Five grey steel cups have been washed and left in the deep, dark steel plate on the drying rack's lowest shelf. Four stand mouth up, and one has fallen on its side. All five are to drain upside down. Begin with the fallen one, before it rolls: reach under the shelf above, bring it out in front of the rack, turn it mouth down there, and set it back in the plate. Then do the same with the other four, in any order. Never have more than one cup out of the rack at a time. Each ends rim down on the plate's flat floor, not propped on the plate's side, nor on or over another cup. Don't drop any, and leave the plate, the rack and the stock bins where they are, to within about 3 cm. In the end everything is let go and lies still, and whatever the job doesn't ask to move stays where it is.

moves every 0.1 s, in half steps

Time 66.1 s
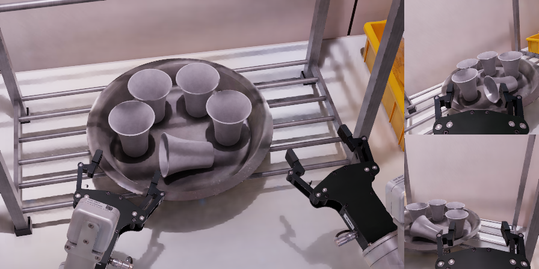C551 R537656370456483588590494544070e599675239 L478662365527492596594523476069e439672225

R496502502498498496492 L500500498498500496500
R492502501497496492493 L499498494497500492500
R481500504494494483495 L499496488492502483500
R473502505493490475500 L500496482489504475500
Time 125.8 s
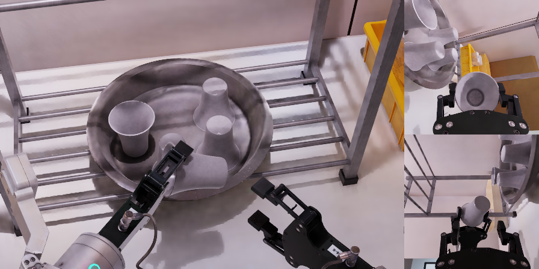C551 R516652345429500571500600499059e615669238 L494650356549516586532405500061e440671230

R487498505 L506506483499498476490
R487498507 L508508483499500476490
R487498507 L506508485499498476490
R487496507 L506508485499498476490
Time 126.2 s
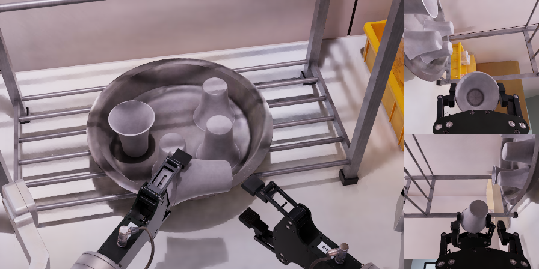C551 R514652346429500571500600499059e613670240 L495651353550508586515401500061e444674224

R493498505 L505506491498500484490
R493498505 L503506492498498486490
R491498507 L503504490500498482490
R491496507 L505508489500498486490
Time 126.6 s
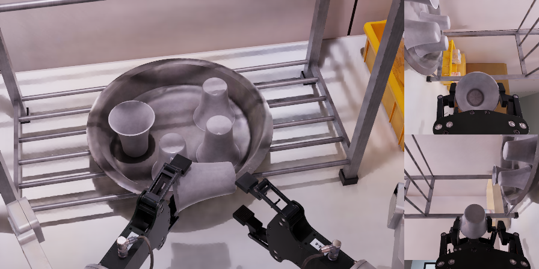C551 R512652346429500571500600499059e611670241 L496651352550502587505400500061e447675221

R493496507 L503508492499498492490
R495498506 L502504496
hold
hold
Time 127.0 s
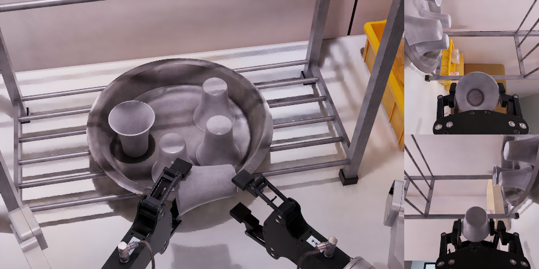C551 R511652347429500571500600499059e610671242 L496652351549501587501400500061e448676220

hold
R495496509
R488494519502500498500
R483494522
R479494524
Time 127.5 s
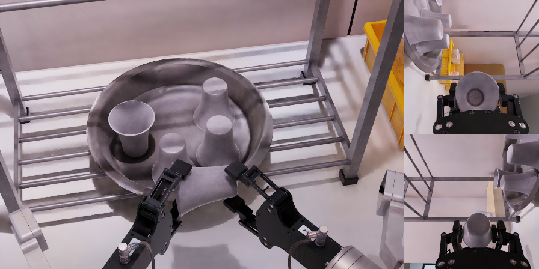C551 R510651350430500571500600500059e608671245 L496652351549501587501400501061e448676220

R482496518
R486496513
R493498505500500500460
R496498502500500500460
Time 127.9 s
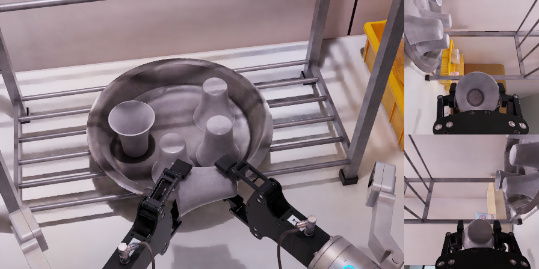C551 R507651353430500571500600500041e605671248 L496652351549501587501400501061e448676219

R498500500502500500460
R498498500502500500466
R500498500500500500466 L500500498498500500514
R500498500500500500466 L500500498498500500508
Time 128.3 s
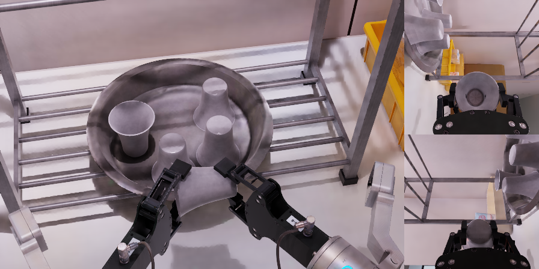C551 R507651353430500571501600500035e605671248 L496652351549501587501400501064e448676219

L493498487500500500507
L486500478
L472504461
L460504447
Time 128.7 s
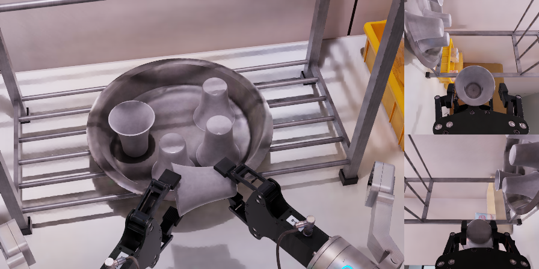C551 R507651353430500571501600500035e605671248 L494651347549501587500400501068e446676215

L465506456500498500500
R500500500502500496490 L458506461498494500500
R498500502503498490490 L446504458498494500500
R498500500501498492490 L463504472
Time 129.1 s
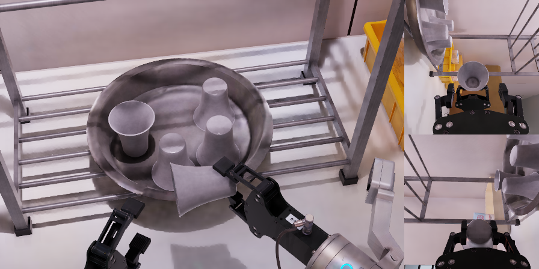C551 R507651353429502571504600501035e606671249 L483652337546501589500400501068e442674204

R498498502506498485490 L481506486
R498502504509496473490 L485500492500498502500
R495496506512494465490 L481500494
R495494506514494463490 L485500494500498500500
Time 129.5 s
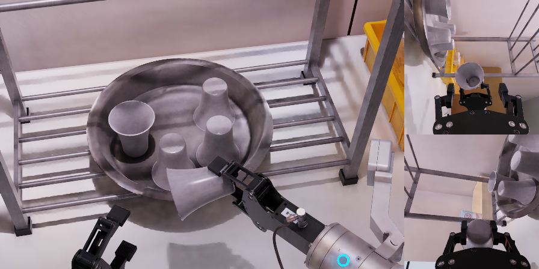C551 R506651354429511569523597508035e608668255 L480652336545501589500400501068e441673201

R495494506516494464490 L487502494
R495496506514496461490 L489502495498498500500
R495494507514496461490 L486502496
R495492507514494463490 L486500496500498500500
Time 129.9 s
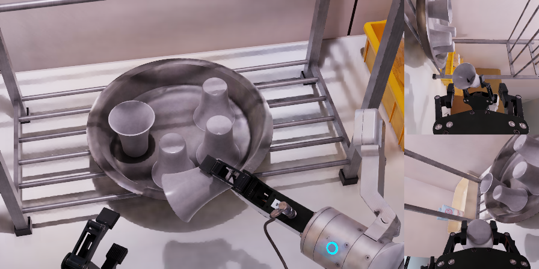C551 R505651355431522568545588517035e610664262 L478652335544501590500400501068e441672199

R497494510514494463490 L484500496
R497494512514496461490 L486502496500498502500
R496496514514496461490 L488502497
R494494515514494463490 L490500497500498500500
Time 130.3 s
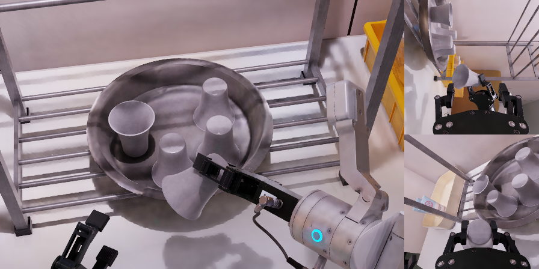C551 R503650357436535568568568528035e609658272 L475652335543501590500400501068e440672198

R496496520514496463490 L494500497
R496494520516496464490e475478539
R492494521516494464490
R491496523514496463490
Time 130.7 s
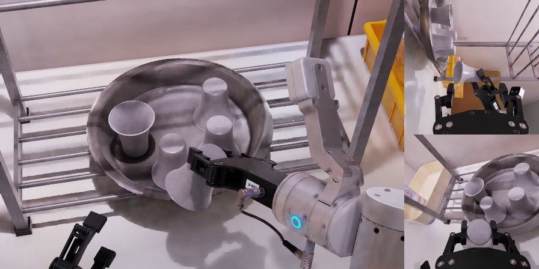C551 R502650360444544570582544537035e605653280 L474652334542501591500400501068e440672198

R492496531516496464490
R490494535518494464490
R490494553522494466490
R486494569523494470490
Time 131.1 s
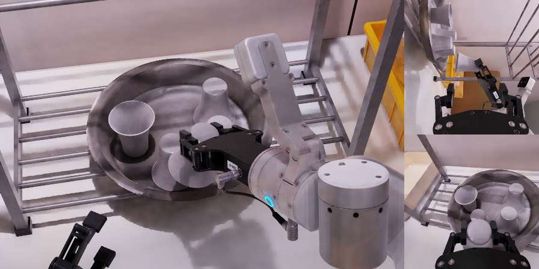C551 R500649369452547575587517545035e600646288 L474652334542501591500400501068e440672198

R493498545514498481490
R493498543511498491490
R487502561513496493490
R490504569513496495490
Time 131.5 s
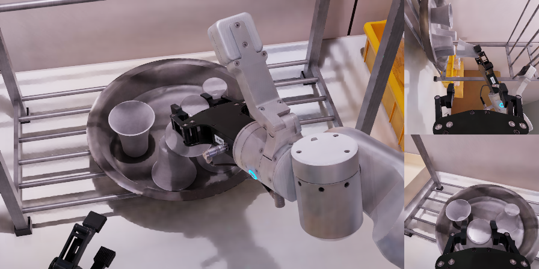C551 R497649378453543577587507549035e597642292 L474652334542501591500400501068e440672198

R488502569510494497490
R488506571508496497490
R492504551504498496490
R488508549499496494490
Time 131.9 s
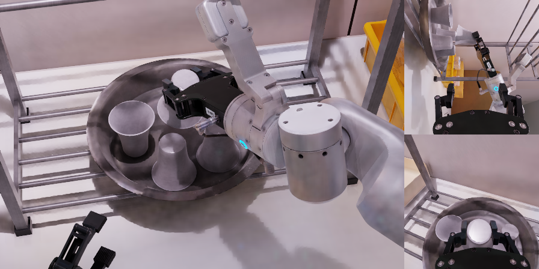C551 R494650390450540577585503553035e593637295 L474652334542501591500400501068e440672198

R485512563497494494490
R490510553499496494490e458478513
R489522547495496491490e452478513
R482540548489494491490
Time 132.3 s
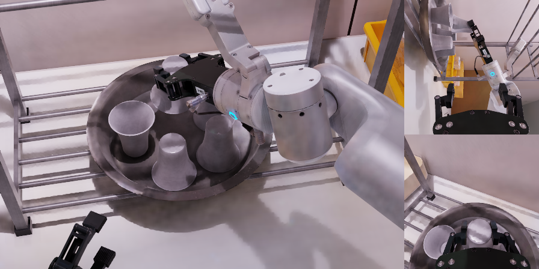C551 R490655402448546572582501558035e583631299 L474652334542501591500400501068e440672198

R487530543491496491490
R492528531493498491490
R493534523493498491490
R496534520495498491490
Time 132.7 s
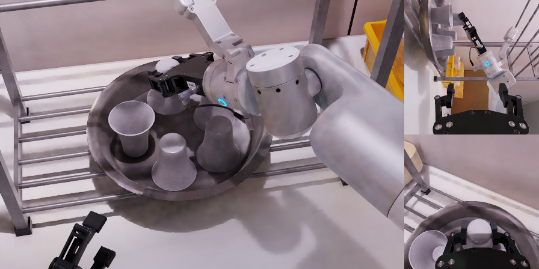C551 R488662407449553568580500560035e573625300 L474652334542501591500400501068e440672198

R498522514497500494490
R499514508
R499514506498500498490
R501516506498498498490
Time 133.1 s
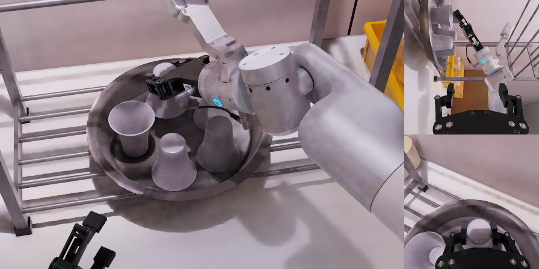C551 R487665408449555566579500561035e568623300 L474652334542501591500400501068e440672198

R503514506498500496490
R501514506
R500514504498500498490
R502516504
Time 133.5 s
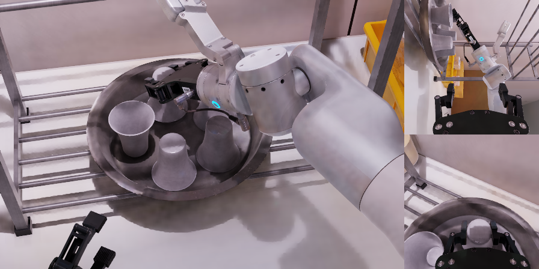C551 R486668409449556565579500561035e565622300 L474652334542501591500400501068e440672198

R504514504
R502512502
R504508500
R504506500
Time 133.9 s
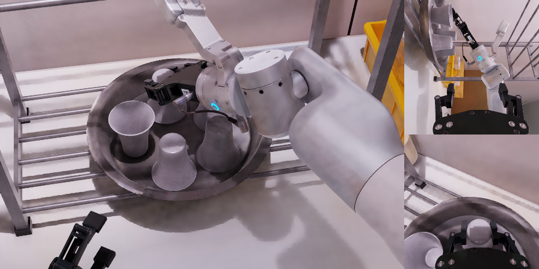C551 R486669409449556565579500561035e563622299 L474652334542501591500400501068e440672198

R504506500
R506506503
R506506501
R502504500
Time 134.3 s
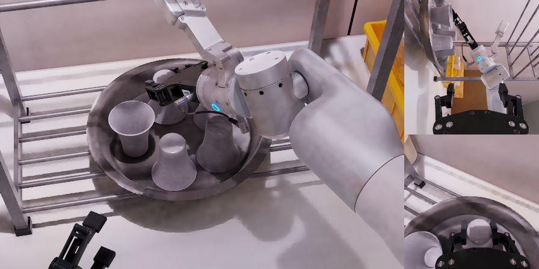C551 R486670409450556565579500561035e563623299 L474652334542501591500400501068e440672198

hold
hold
hold
hold
R500500500500498498517
